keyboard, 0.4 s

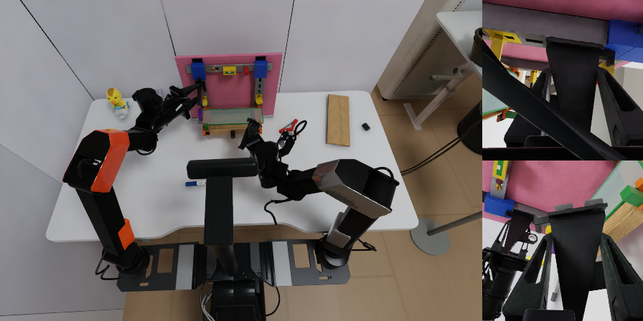R 29 632 463, -22 15 96, 45 89 -3, 41. L -150 600 600, 66 8 75, -5 -99 15, 41. Camera 806, -1 87 49, 100 1 0

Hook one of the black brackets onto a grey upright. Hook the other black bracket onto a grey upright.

R> x13 L> a1 r1 q1 z16
